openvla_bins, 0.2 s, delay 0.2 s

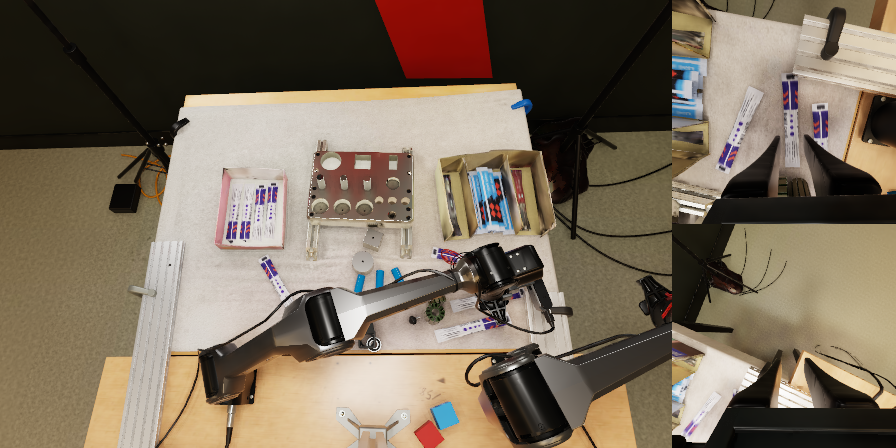R 569 168 739, 37 24 90, 39 84 -38, 28. L 318 145 877, 29 32 90, 21 90 -39, 27. Camera 955, -8 -38 -92

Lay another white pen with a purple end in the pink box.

128 128 128 128 128 128 74 130 133 139 129 130 128 72
